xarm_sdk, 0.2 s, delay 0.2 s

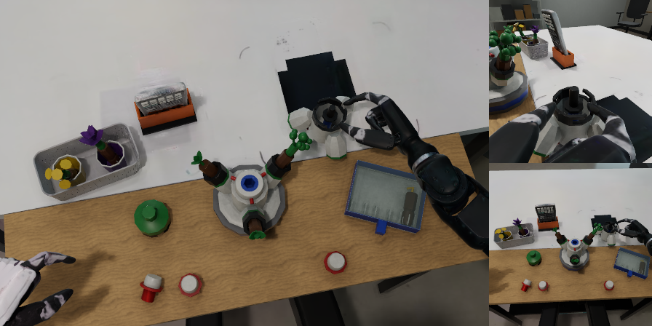R 574 -180 108, 37 89 -26, 93 -38 1, 38, tips 1 90 169, 0 146 180, -12 94 122, -29 102 125, -46 105 121. L 335 295 213, 13 -77 -63, 86 -23 45, 38, tips -3 102 158, -3 163 162, 11 110 106, 31 106 108, 49 108 108. Camera 181 63 1005, 34 -5 -94, -15 -99 0
right.set_servo_cartesian([574.5, -180.1, 108.2, 177.7, -74.8, 70.1])
right.set_gripper_position(349)
right.move_thumb(0.7, 90.0, 168.8)
right.move_index(0.0, 145.8, 179.7)
right.move_middle(-12.2, 94.1, 122.2)
right.move_ring(-29.0, 101.9, 124.8)
right.move_little(-45.5, 105.5, 120.6)
left.set_servo_cartesian([334.6, 295.4, 213.5, 144.2, 39.1, 50.7])
left.set_gripper_position(360)
left.move_thumb(-2.7, 102.4, 158.3)
left.move_index(-2.7, 163.3, 162.1)
left.move_middle(11.4, 110.0, 106.3)
left.move_ring(30.6, 105.7, 107.6)
left.move_little(49.2, 108.5, 107.9)

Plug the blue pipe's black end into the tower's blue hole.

right.set_servo_cartesian([576.6, -178.5, 110.9, 175.5, -74.8, 71.6])
right.set_gripper_position(322)
right.move_thumb(0.7, 89.9, 168.8)
right.move_index(0.0, 146.0, 179.7)
left.set_servo_cartesian([333.7, 294.0, 216.9, 143.7, 38.7, 50.1])
left.set_gripper_position(406)
left.move_index(-2.7, 163.1, 162.1)
left.move_ring(30.7, 105.7, 107.7)
